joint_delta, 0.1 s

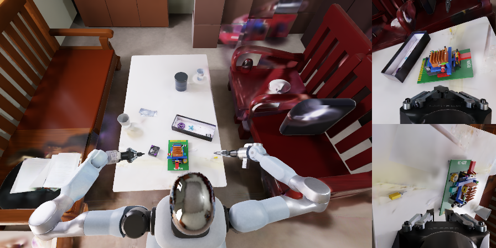R joints 28 12 -86 101 -60 33 15, 445 -213 148, 30 70 -64, -15 70 70, 22. L joints 127 -1 -78 -104 -35 -16 43, 425 268 208, 35 -71 -61, -91 -10 -40, 0. Camera -90 32 1383, 53 -3 -85, -3 -100 2

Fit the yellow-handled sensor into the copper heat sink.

R495517495464595537462499 L499483500493497504498500
